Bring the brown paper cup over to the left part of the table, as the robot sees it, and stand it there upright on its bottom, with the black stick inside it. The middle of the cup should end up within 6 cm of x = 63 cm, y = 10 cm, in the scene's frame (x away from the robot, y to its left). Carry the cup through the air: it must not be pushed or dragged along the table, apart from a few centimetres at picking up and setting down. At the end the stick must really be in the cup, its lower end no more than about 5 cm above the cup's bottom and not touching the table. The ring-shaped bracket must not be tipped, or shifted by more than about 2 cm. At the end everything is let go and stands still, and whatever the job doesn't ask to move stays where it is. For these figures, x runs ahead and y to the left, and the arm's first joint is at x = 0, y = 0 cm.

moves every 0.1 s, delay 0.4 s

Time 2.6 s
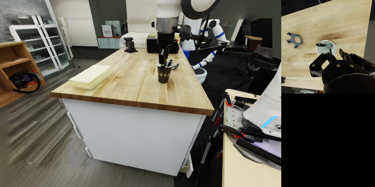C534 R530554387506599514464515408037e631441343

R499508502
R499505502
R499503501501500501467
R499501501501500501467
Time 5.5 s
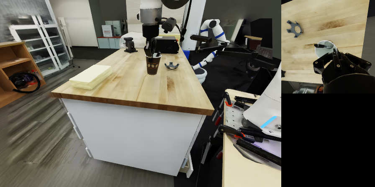C534 R512546393505599514464515408008e618445349

R494513501
R490518502
R490515503
R493508502
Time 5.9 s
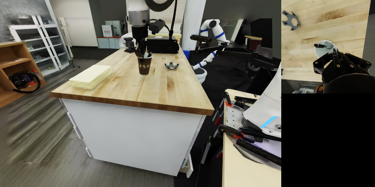C534 R501548395505599514464515408008e609450354

R496503501
R498505501
R499506501
R499508500
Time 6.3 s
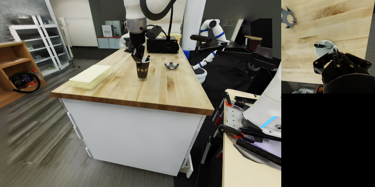C534 R498554396506599514464515408008e605452356

R500508500
R500507500
R500505501
R499502500
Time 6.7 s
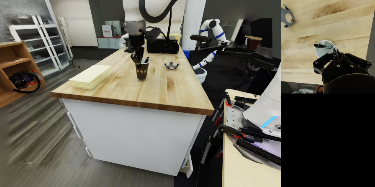C534 R497556396506599514464515408008e604453356

hold
hold
hold
hold
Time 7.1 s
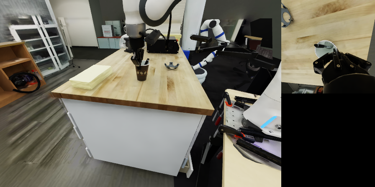C534 R497558396506599514464515408008e603453356

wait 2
R500501500500500500526
R500500500500500500526
R500500500500500500525
R500497500500500500516
R501489499500500500507
R501484498
R499473495
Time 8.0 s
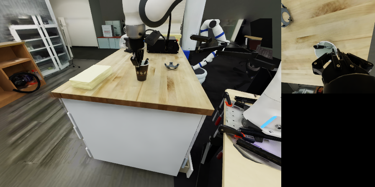C534 R497559396506599514464515408022e603454356

R499467493
R499464494500500499529
R499466495499500499529
R498476496499500500540
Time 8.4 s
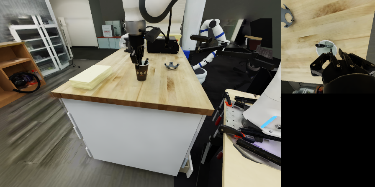C534 R497554396505599515464515408033e604453356

R499482497499500500540
R501492497500500500535
R501497498500500500527
R501501499500500500518
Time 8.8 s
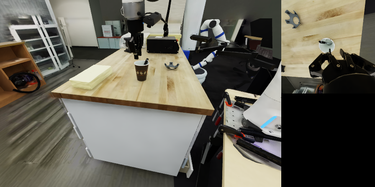C534 R496540394506599515464516408049e607451354

R500500500500500500509
hold
hold
hold
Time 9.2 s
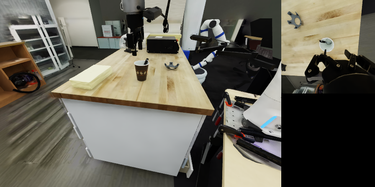C534 R496537393506599514464515408083e607450353

hold
hold
hold
hold
